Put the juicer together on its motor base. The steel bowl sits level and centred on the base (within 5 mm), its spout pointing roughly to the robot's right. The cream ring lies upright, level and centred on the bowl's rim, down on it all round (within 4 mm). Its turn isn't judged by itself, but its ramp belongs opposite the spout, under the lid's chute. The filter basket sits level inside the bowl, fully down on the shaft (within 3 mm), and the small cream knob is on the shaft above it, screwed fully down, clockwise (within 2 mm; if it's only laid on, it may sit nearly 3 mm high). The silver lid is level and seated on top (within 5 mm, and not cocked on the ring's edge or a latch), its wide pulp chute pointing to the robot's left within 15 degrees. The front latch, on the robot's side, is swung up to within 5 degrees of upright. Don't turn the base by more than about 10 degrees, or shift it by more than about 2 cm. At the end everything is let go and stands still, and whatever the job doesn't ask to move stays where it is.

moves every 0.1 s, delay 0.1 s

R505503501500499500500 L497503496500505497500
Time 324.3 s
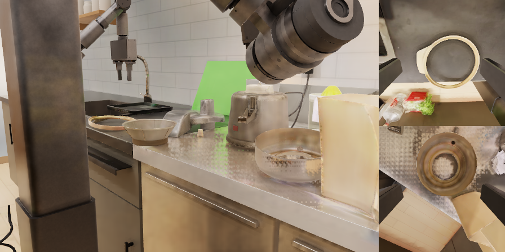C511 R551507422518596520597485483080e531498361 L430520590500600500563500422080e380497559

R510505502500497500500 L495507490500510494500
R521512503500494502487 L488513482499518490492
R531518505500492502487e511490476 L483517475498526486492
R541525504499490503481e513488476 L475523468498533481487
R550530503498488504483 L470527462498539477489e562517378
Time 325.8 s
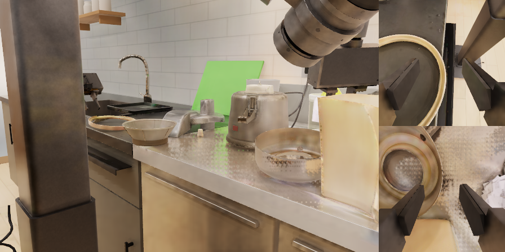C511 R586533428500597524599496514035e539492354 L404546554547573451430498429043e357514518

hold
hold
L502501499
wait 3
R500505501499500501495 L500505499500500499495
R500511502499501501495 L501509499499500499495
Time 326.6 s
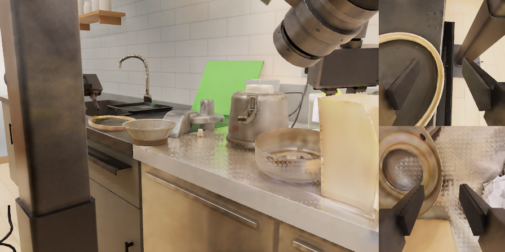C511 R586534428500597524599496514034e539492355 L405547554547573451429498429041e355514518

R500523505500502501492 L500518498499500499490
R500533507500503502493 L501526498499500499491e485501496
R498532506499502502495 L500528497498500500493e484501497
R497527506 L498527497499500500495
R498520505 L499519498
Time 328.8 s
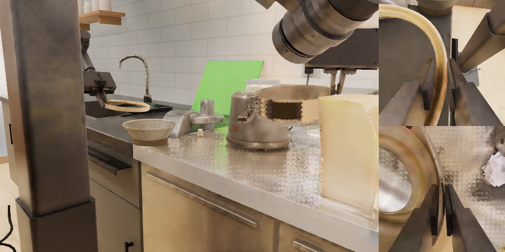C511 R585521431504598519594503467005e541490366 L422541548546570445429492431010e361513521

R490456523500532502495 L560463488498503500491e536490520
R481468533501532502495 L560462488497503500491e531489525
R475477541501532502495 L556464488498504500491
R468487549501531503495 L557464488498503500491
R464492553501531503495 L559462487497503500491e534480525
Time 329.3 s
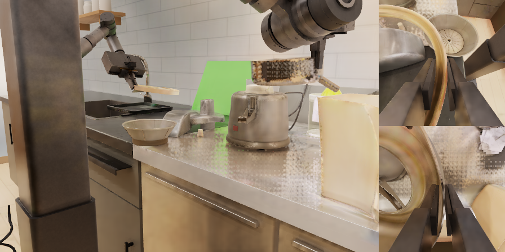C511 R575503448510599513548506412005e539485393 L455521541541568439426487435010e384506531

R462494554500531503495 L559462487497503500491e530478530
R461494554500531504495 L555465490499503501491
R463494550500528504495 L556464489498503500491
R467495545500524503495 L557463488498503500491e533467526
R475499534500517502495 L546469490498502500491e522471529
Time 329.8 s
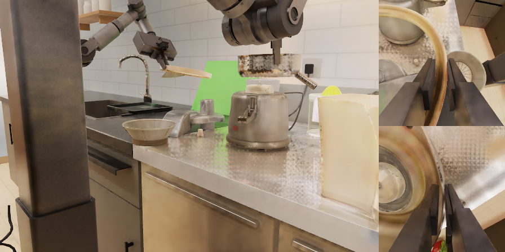C511 R559501470510599505495505400005e527482417 L483504534538564434423482438010e401494540

R482503524501511502495 L533478495
R490509512500506501495 L526482496500501501491
R496512504 L522484495499502500491e510480519
R499508500 L512491497e501489517
R500502500 L502500502
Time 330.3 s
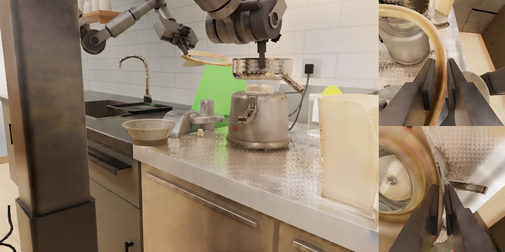C511 R553504479509600504480505402005e519481425 L499493530536563431421481441010e410483549

hold
hold
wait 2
R500504501
R499508501
R498515502
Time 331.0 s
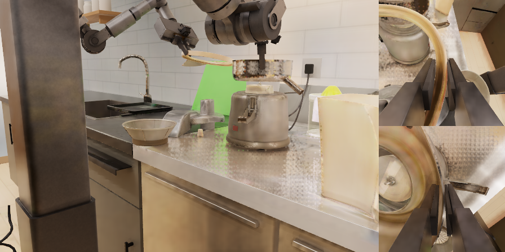C511 R553506479509600504480505402005e519482424 L500493530536563431421481441010e410482551

R498521503
R498519501
R498515499
R499510499
R500507499
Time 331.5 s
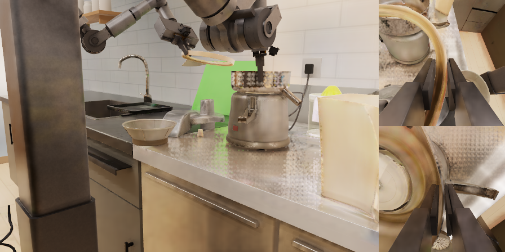C511 R552514480509600504480505402005e516486422 L500493530536563431421481441010e410482551

R500503500
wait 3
R500501498
R500500498
R499500499500500500519 Le495499509
R500500499500500499519 Le495499509
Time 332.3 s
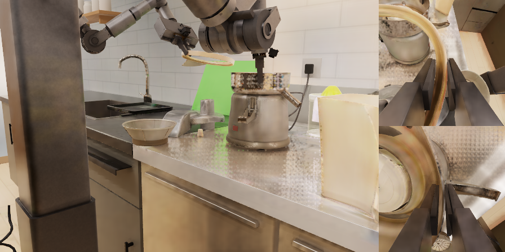C511 R552515480509599504480506402011e516486422 L500493530536563431422481441010e410482551

R500500499500500500508 L498501502
hold
hold
hold
R499494500
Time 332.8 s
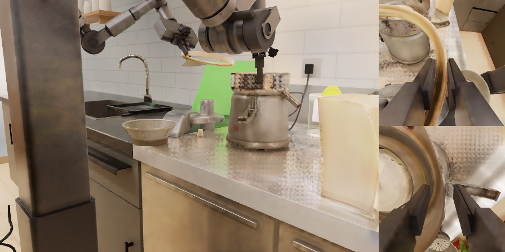C511 R552514480510599504480506402023e516486422 L500494531536563431422481441010e409482553

R498487500
R498473500
R497461499 Le492498515
R491467500502497499500 Le490497517
R485477500504495499500 L498503503
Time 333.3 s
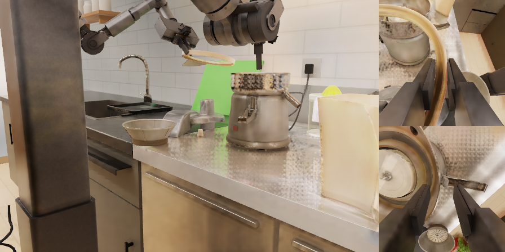C511 R550503479509599504481506402023e517483424 L500493530536563431422480441010e408481555

R474498499507491500500 L506499494
R466515499509487500500 L511499488
R454528497511484500500 L520498478e506491504
R445536496513481500500 L528498469e511487503
R441540494513480500500 L535499461
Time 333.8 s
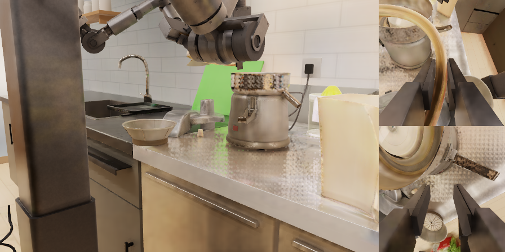C511 R533506479508597523504523403023e507493416 L506493525537563432422481440010e411479555

R440541492513480501500 L542497453
R440542492513480501500 L546495447
R439544490512481501500e457530431 L546495447e530466488
R442542490512481501506e462522430 L542495452e527463493
R444541488511481501506 L538498462
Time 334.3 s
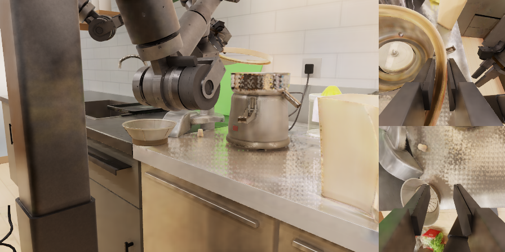C511 R502525479494586550540548422026e484512389 L529492500536563431422481441010e425467546

R456535493508486501500 L529502471
R467530495505490501500 L521503478
R481522501502495501500 L511510492
R492517504 L503514501
R497507504 L501509501
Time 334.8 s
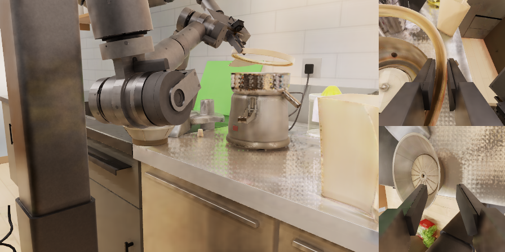C511 R485540479483579558553557438029e472515368 L540494487536563431421481442010e434452543

R499502501 L501503501e499496507
L502501502e499495507
L501504507
L501503506
L501503505
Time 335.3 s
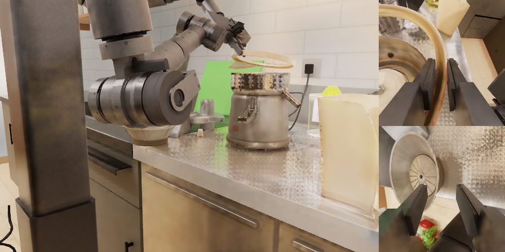C511 R485541479483580558553557438029e472515368 L540495486535563431421481442010e434452543

L501502504
L501501502
hold
hold
hold
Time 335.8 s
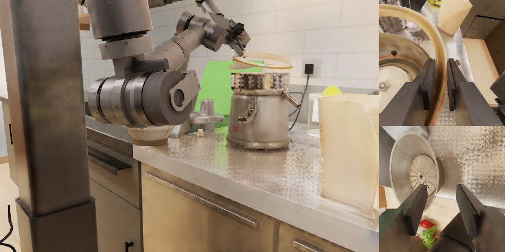C511 R485541479483579558553557438029e472515368 L540495487536563431421481441010e433452544

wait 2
L501503501499498500491
L501505501499497500491
L501506502500497499491
L500509502500496499491e493507511
L499510501e495502510
L498512503
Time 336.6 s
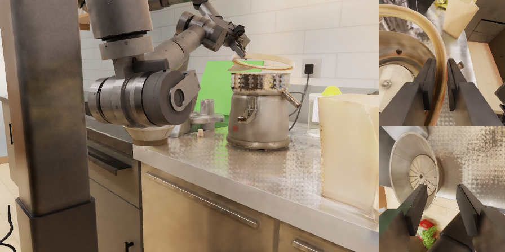C511 R484541479483580558553557438029e472515368 L542497488541562433425481437010e431455547

L497507499500500499491
L495506496501500498491
L496508497502500498491
L497509498502501497491
L497509499503501496491
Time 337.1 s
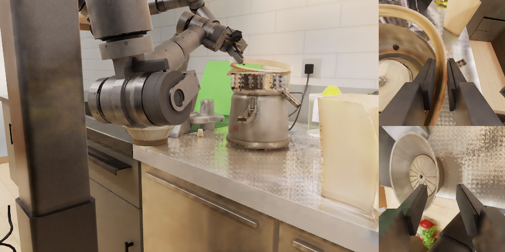C511 R484541479483579558553557438029e472515368 L540501487543562434424485436010e428459549

L498510499503500496491
L498510499503500497491
L497510499503500497491
L498508499502500497491
L498509500502500497491
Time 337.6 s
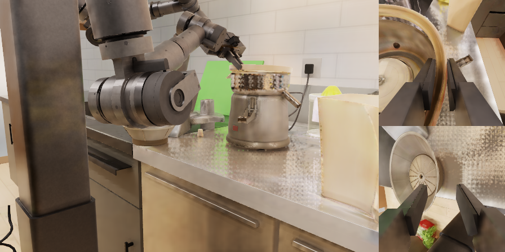C511 R484541479483579558553557438029e472515368 L540505487547562438424494436010e425464550

L499508500502500497491
L499508500502500498491e495513494
L501506501e498510492
L503503499500500499491
L502501500
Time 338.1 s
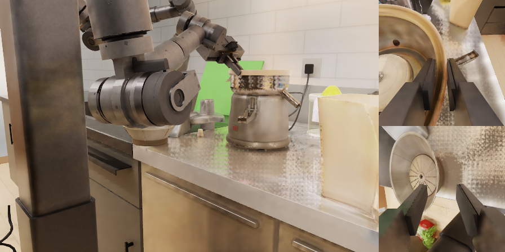C511 R484541479483579558553557438029e472515368 L540509488550563440423500436010e423468549

hold
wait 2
R498503503 L500500498
R498506506 L500500497
R495513512500500500491 L500500498500500500517
R493519518500500500491 L500500499499500500517
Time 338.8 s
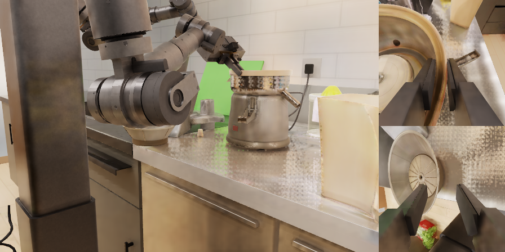C511 R484543481483579558553557437026e471515369 L540509487550563440423500436015e423468549

R492520518500499500492 L499494501500500500507
R493519516500499500494 L497488503
R496514511 L495474507
R497509507 L493464511500499500500
R498504504500500500483 L490470520500493500500e487506516
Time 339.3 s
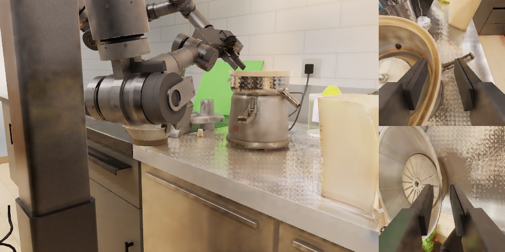C511 R481552489483579558554557438016e470515372 L538503488550563440424499436026e422468552

R499501501500500500484 L487479527500488499500e478518516
L479496537499481500507
L474510548499474501507
L469518555500470501509
L467519557499468501507e456552482
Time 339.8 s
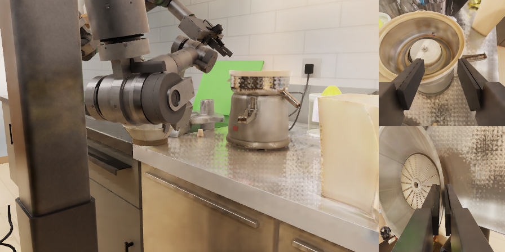C511 R481553490483579558554557438004e470515373 L530496509568563462453499412036e408479559

R500494500 L466519557499467502508e461551467
R500487500 L468519555498467502506
R504472500 L469517554499468501508
R508458501 L468517555499467501507
R523449502501502500497 L468518554498467502508e486520468
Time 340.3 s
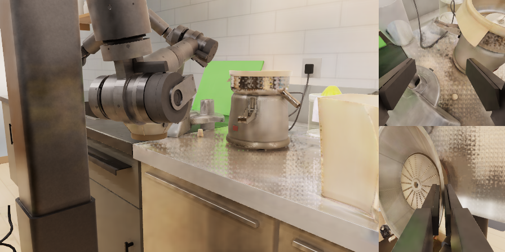C511 R481546488482580557554556438004e472515376 L513504542576564511515499401051e391499548

R536445502 L469517555499467502506e492514472
R543444502 L470516554499467501508
R546444502502502499497 L470516553499468501506
R547444502502503499497 L475513543499474501505
R546444501 L481510534499480501500e505495507
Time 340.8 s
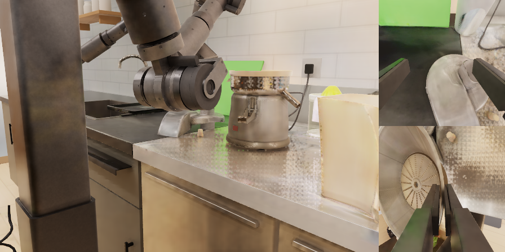C511 R499518488483580558552557437004e488510392 L497511573555566552570498429065e388504537

R548445502501502499497 L486508526499485501500e505493515
R551446502 L490504523501488501500
R556453501501502499497 L495502512500494501500
R560462500 L499501503
R565474499501503500497 Le498497513
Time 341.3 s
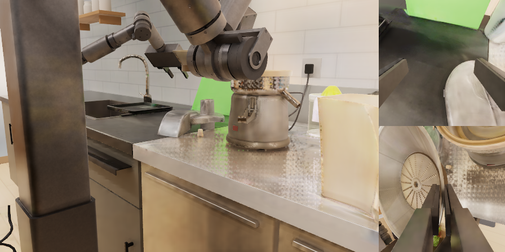C511 R525493488485580558551557435004e512498407 L490516583540567562584499446067e390503539

R569482498501503500497 Le498496515
R568492497
R568496497500502499497
R555500497
R543502497500502500497 Le498497511
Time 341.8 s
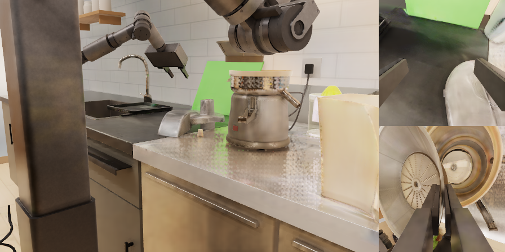C511 R559487487487579559550557435004e531487406 L490516583540568561584499446067e390502542

R526513498 Le498497512
R512524498
R504523498
R500519499
R500509500
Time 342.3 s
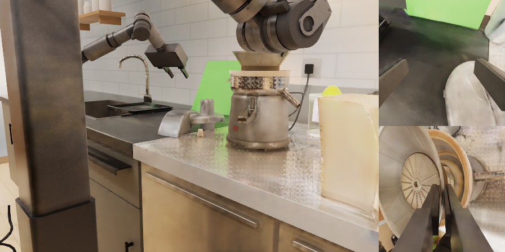C511 R569495486488579560549557434004e533487402 L490516584540568562584499446067e390501544

R500503499
hold
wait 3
R500504500
R500508500499500500497
R499514500498500499497
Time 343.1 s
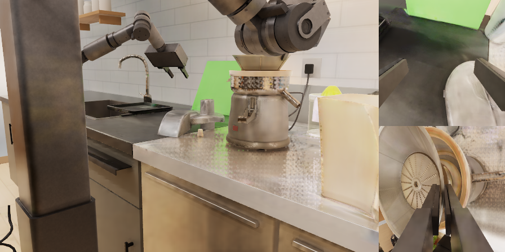C511 R569498486488579559549557434004e532488401 L490516584540568562584499446067e390501545

R499517500
R499515500
R499511500
R500507500
R500506500
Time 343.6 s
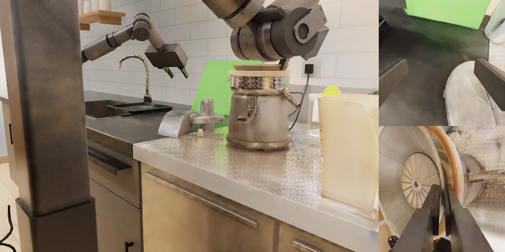C511 R569505486489580558549556433004e530490400 L490516584540568562584499446067e390501545

R499504500
hold
hold
hold
R499499501500500500514
R499498502499500500506
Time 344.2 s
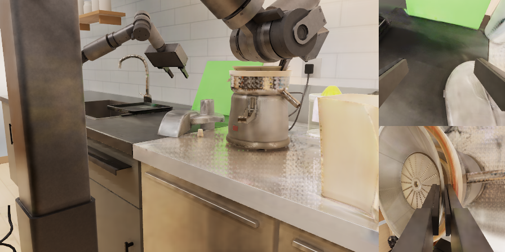C511 R569505486489580559549556433008e530491399 L490516584540568562584499446067e390501545

R500493497
R501488492
R502478486
R503470480500499499500
R496473489500494497500
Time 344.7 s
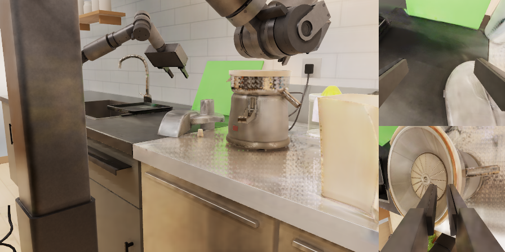C511 R569499482488581557550555433009e532489400 L490516584540568562584499446067e390501545

R487478500500490496500
R472486516498483494504
R460492528497478491500
R450493536497473490506
R444494540496469489500
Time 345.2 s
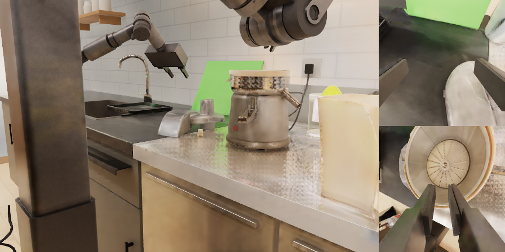C511 R556491487481584550573546450014e535482407 L490516584540568562584499446067e390501545

R443495542496468489505
R442496542496467488500
R445509539496465487506e477478543
R448520537495462486505e473480540
R454537531495461487506
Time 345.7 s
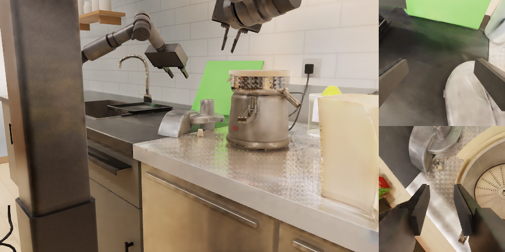C511 R525495510476594526597522512025e527472428 L490516584540568562584499446067e390501545

R464550524495461486505
R476560515495465487505
R484566508494468488500
R488567505495470488505
R489568504495470488500e471508510
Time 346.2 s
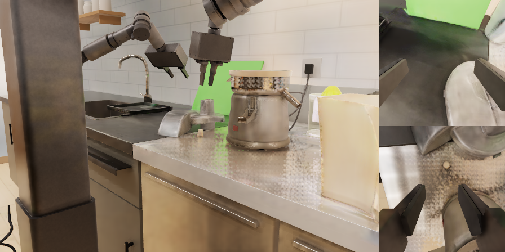C511 R514522518488599508575504566034e517469437 L490516584540568562584499446067e390501545

R490559502495476491500e471507510
R488550501496482495500
R494533501498490497500
R497520499
R499509500
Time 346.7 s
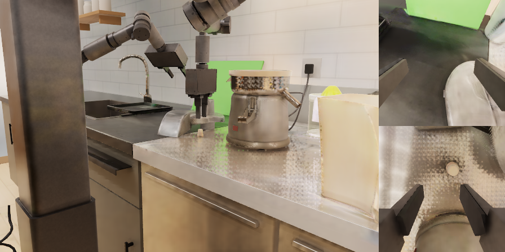C511 R511549520499600500549501587037e506472441 L490516584540568562584499446067e390501545

R499503499
hold
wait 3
R500501501501502500500
R500503502501504501500
R500507504502509503500
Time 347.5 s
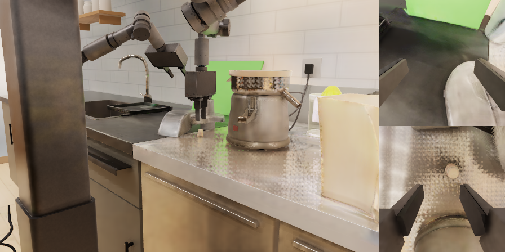C511 R510550520499600500550500586037e505472441 L490516584540568562584499446067e390501545

R499509507503514504500
R499512508503516505495
R499513509504517505495
R498516507503513504500
R498520504502509503500
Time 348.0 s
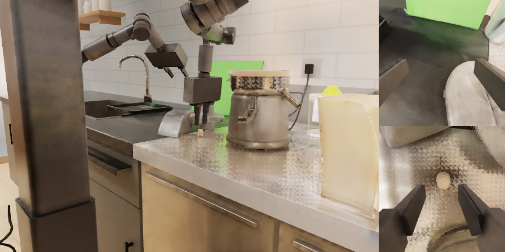C511 R511556524493599507571500571033e505473440 L490516584540568562584499446067e390501545

R498516502501505501500
R498511501
R498505501500501500467 Le499499505
R499501500500501500467 Le499499505
R500500501500500500484
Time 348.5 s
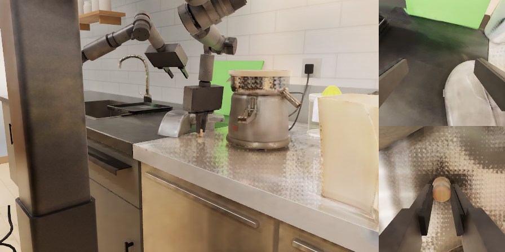C511 R510562525492599509575500566016e503473441 L490516584540568561584498446067e390501545

R500500500500500500484e497498502
R500499501500501500484
hold
hold
R500493500
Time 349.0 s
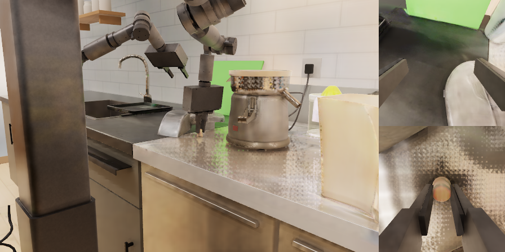C511 R510562525491599509576501565016e503473441 L490516584540568562584499446067e390501546

R500486500
R502470500
R503456500
R506444499500502500490
R510435499501503500490
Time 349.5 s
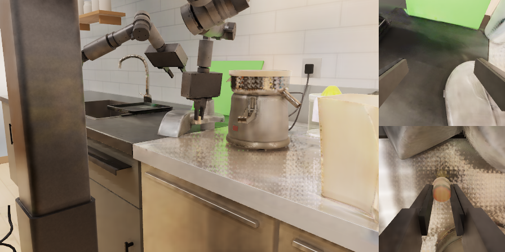C511 R509547524491599508575502566016e506473440 L490516584540568562584499446067e390501546

R512431499502504500490
R513430499501504499490
R520432495501504499490 L503503494501500499500
R527435492501505499490 L506505488
R541448484501505500490e518484499 L512512474503500499500
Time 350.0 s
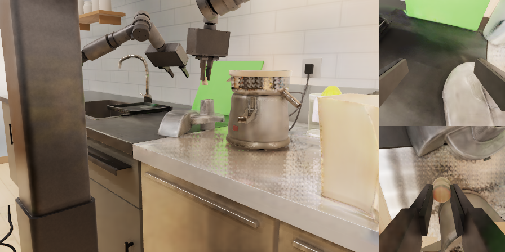C511 R515512521492599508579502561016e515465441 L491515583541567562584498447067e390501544

R549459479501505500490 L519517462504500498500
R557475474501505500490 L524524449505501497500
R560486472501505501490 L528526443506501496500
R561492470500505500490 L526526445505501498500
R556494472501505500490 L524523450504500498500e516499457
